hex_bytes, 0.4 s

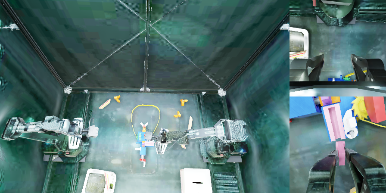R 111 1154 236, -20 98 4, 23 1 97, 9. L -315 954 229, 9 100 1, -1 -1 100, 51. Camera 1231, 2 90 44, 100 -2 0

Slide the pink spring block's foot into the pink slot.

82E7DD80E800800800FFF800800800800800800003
